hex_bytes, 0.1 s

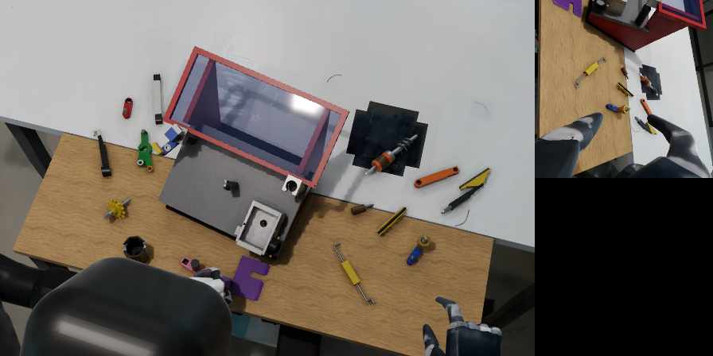R 247 1098 274, -27 60 75, 27 -70 66, 42, tips 3 85 170, 1 145 182, -12 97 120, -32 101 120, -51 103 119. L -93 1276 372, 22 69 69, 96 -2 -29, 26, tips -13 108 156, -14 159 161, 5 116 106, 20 117 104, 41 119 105. Camera 1315, 0 91 41, 100 0 0

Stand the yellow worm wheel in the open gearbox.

8008008008008008008EE8008008008008008008008008008008008008008008008A470F7C78327EE731C13800800800800800800800800800800800800800800800
